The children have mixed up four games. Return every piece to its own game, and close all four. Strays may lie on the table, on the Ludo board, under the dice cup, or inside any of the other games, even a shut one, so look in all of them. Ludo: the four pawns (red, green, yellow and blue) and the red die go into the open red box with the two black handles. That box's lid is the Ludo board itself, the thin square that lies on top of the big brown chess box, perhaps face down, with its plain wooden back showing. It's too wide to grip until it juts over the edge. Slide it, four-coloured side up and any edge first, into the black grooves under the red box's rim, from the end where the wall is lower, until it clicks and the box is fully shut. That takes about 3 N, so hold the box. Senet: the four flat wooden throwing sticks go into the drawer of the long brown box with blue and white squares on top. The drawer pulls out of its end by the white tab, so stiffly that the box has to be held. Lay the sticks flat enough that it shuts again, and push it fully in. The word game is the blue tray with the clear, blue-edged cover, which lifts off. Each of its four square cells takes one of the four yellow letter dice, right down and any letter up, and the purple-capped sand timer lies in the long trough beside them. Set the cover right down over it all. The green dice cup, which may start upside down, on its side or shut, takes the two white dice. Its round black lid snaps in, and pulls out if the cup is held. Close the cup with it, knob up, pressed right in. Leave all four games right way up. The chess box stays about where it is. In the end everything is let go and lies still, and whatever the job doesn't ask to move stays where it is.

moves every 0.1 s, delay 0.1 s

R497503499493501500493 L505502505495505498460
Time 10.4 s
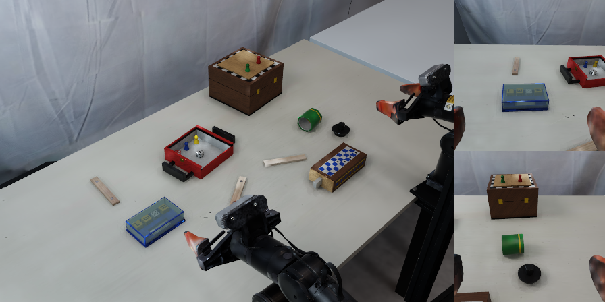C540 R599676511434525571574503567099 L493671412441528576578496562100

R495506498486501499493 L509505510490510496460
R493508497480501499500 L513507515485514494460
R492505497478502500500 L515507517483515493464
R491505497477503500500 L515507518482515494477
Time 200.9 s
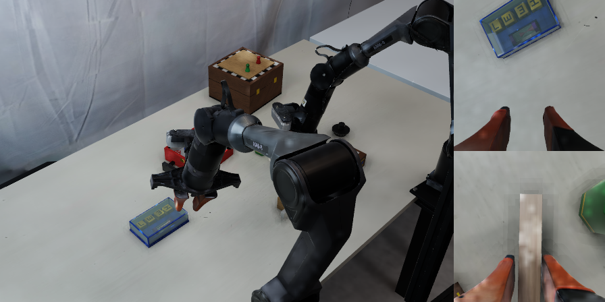C540 R542711504471595489477504597017 L481682431473595513594523526025

R494441497503497507490
R497437488504493510490
R501437474503487511490
R504438462503482511490
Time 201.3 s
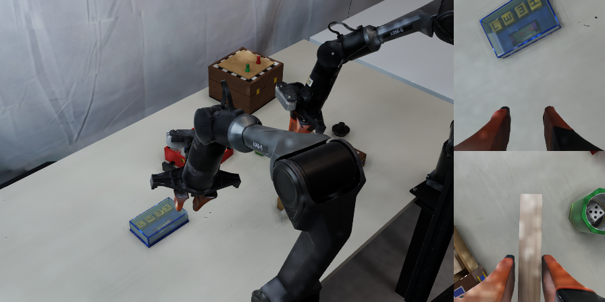C540 R543695501467594489473502596017 L481682431473595513594523526025

R506452457501480508490
R508464456499480505490
R506475463498484503490
R506485463497483500490
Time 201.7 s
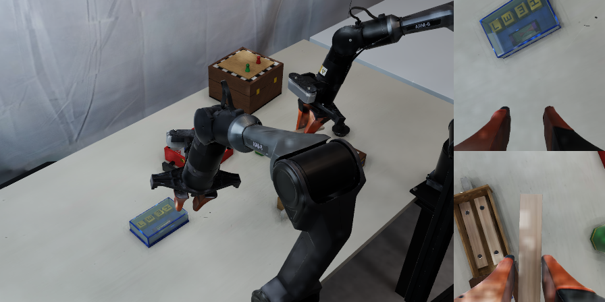C540 R546683489466592482453500588017 L481682431473595513594523526025

R507492461496482497490
R504493471497486498490
R502503474496487496490
R499513476496488494490
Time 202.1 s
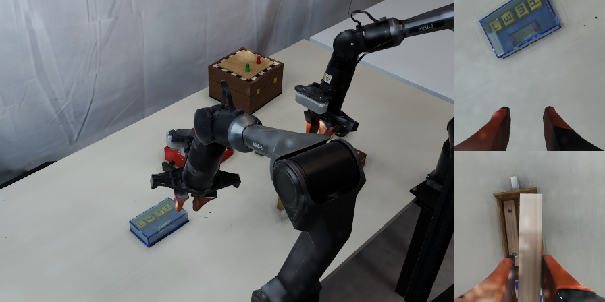C540 R550684478476593473439508579017 L481682431473595513594523526025

R497511481497490496490
R495515486498493498490
R494519491498495500490
R493526494499497502490
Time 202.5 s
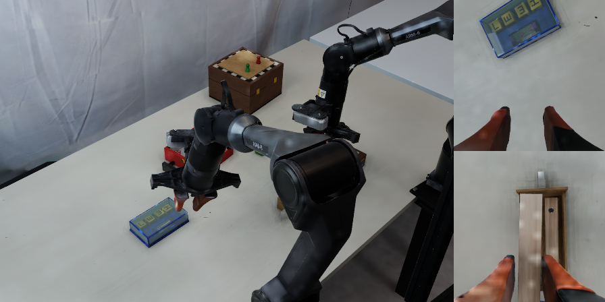C540 R551691472488594467432516572017 L481682431473595513594523526025

R492530497500499503490
R490518499500500504490
R489515500500501505490
R489514500500501505490
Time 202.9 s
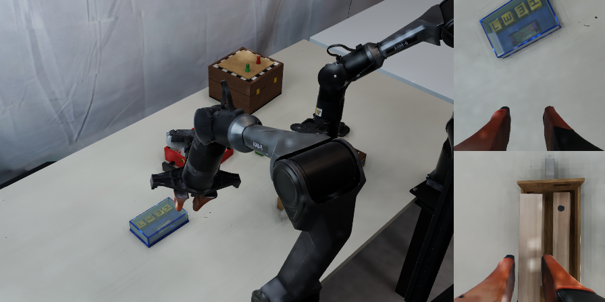C540 R552701471490594466431518570017 L481682431473595513594523526025

R490515500500500505490
R489510501501500505490
R489507501501500504490
R490505500501501504490
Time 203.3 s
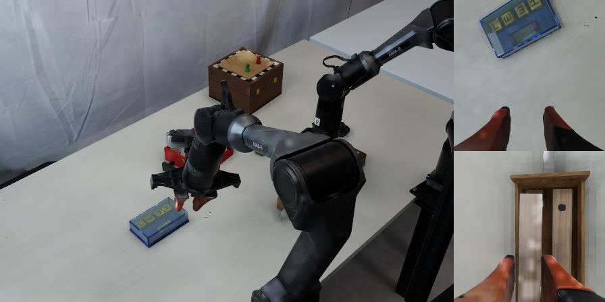C540 R552708471489593466431518570017 L481682431473595513594523526025

R491504500500501504490
R491504500500500504490
R491505500500500504490
R492508501501501503490
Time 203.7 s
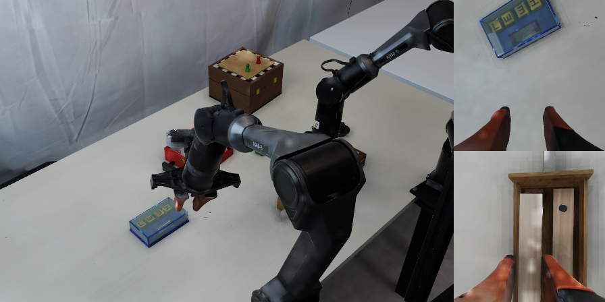C540 R551709471489593465431518570017 L481682431473595513594523526025

R492509501501501503490
R492508502
R492507502
R493504502
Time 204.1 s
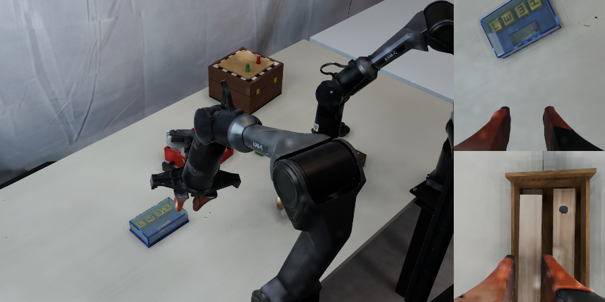C540 R551712471489593465431518570017 L481682431473595513594523526025

R492497501501500503490
R491495500500500503490
R492495500500500503490
R492495500
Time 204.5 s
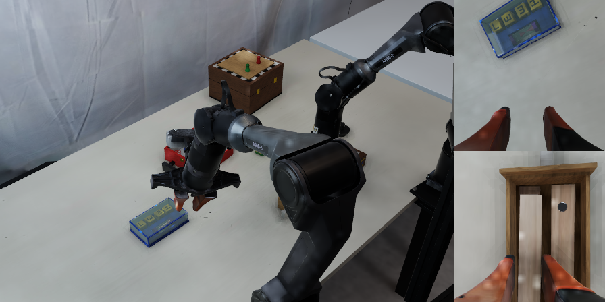C540 R551713471488593466431517570017 L481682431473595513594523526025

R494496501
R495497501
R498498500
R499498500
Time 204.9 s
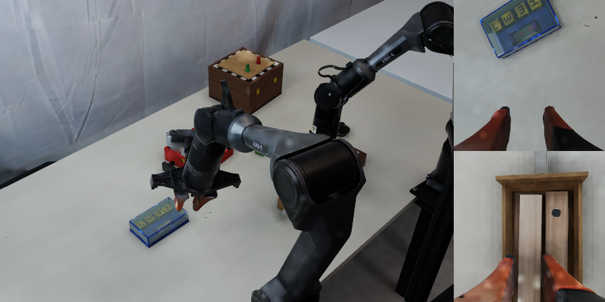C540 R550712471487593466431516570017 L481682431473595513594523526025

hold
hold
R500499500500500500514
R500499500500500500506
hold
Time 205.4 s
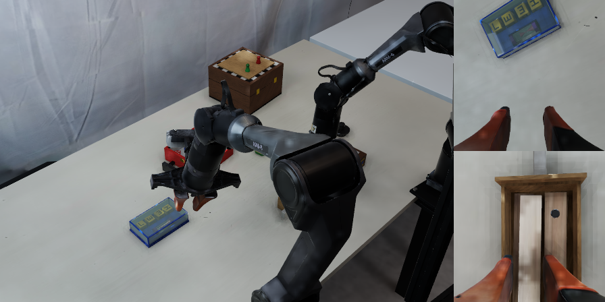C540 R549712471487593466431516570022 L481682431473595513594523526025

hold
hold
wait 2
R501488502 L507502504503495496505
R502475504500501500500 L513505507507490492505
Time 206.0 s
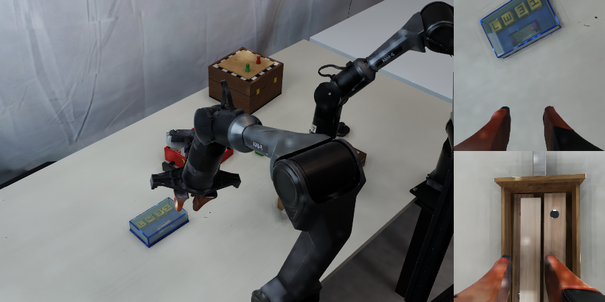C540 R549712471486593466431515570023 L481682431473596513594523527026

R507467509502501499500 L517507509509484489500
R513466515504500498500 L519508510510481487500
R522480525507499496540 L517508509508482488500
R529493532509499495540 L516508508507484489500
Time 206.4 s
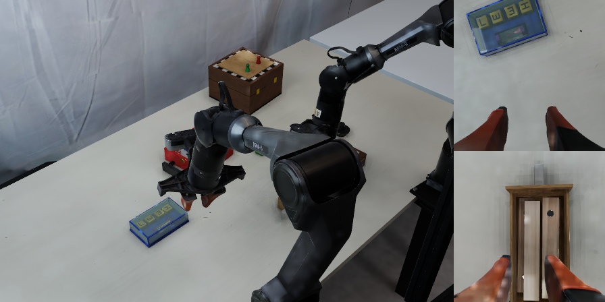C540 R550701473485594468430513571030 L485683433481597518590509543029

R532502535511499495540 L514508507506486491500
R536506536511499494536 L514509507505487491500
R537507536512499493523 L514509507504487491500
R537507536512499493508 L515509507504487490500
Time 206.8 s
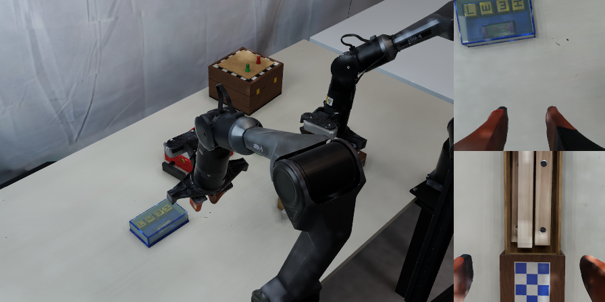C540 R559699484488597479430507571087 L488684435488597522582498557029

R538507536511500492500 L515510507503486490500
R538507536511500492500 L515511507503486489500
R536507534510501492500 L514511506502487490500
R534506531509501492500 L516512507502485488500
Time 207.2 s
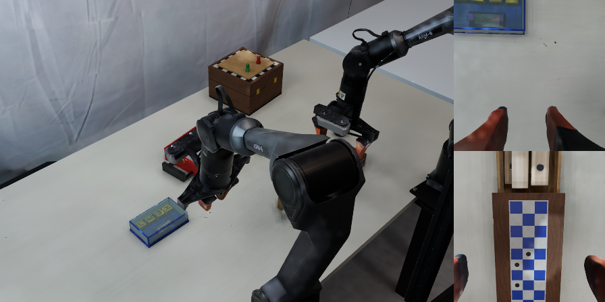C540 R569700495494599491430502571091 L492685438494597525572487569029

R532506529508501493500 L518513508502483487500
R523505519505501494500 L520514509502481485500
R515504510503500496500 L520514509502480485500
R509504503501500497500 L520513509501479485500
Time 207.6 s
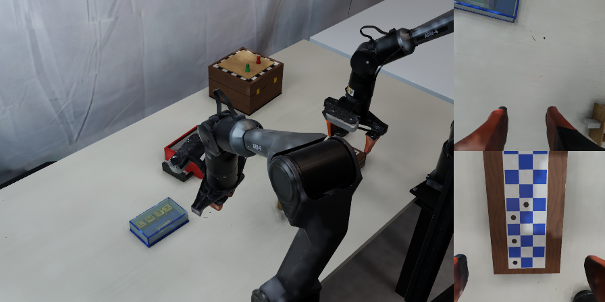C540 R576700503498600499430500572091 L497687440502596528555475580029

R508504501 L520513509500480485500
R508504501 L519514508499480485500
R508504501 L519514508499480484500
R506503501 L520514508498480484500
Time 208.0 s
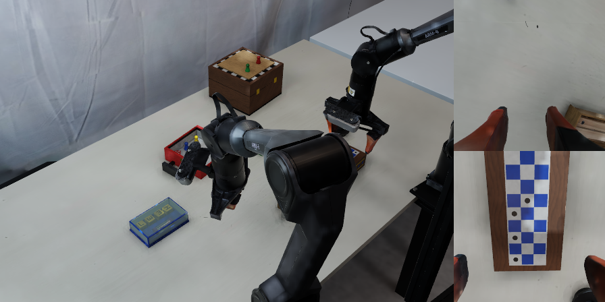C540 R577700503499600499430500571091 L502689443510594531531467589029

R504502501 L520514508498480484500
R502501501 L520514507497480485500
L519514507497479485500
L519514507496479485500
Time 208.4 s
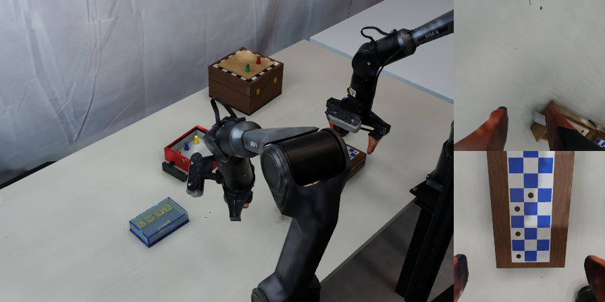C540 R578701504500600500430501572091 L507692445517592534505465593029

L519514507495480485500
L519514507495480485500
L519514506494480485500
L520514506494480484500
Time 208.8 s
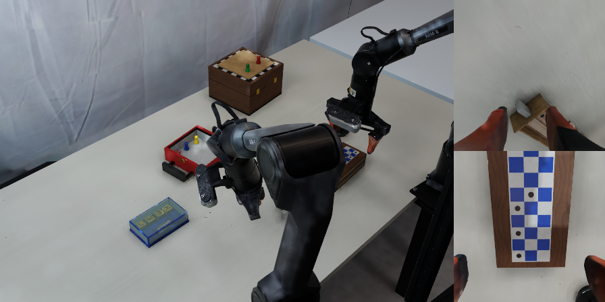C540 R578701504501600499430501572091 L512694448524590536479469593029

L520514505493480484500
L520514505493480485500
L519514505492480486500
L514512503494486490500
